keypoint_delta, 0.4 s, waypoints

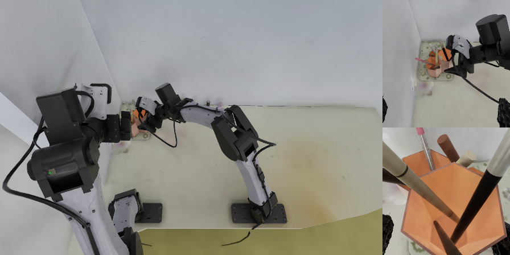R -187 762 503, -81 58 8, 11 1 99, 83. L -200 461 310, 0 63 78, 100 1 -1, 94. Camera 856, 2 85 52, 100 -3 0

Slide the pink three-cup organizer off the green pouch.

R498501504495499505503497513 L500500500504500500495500500
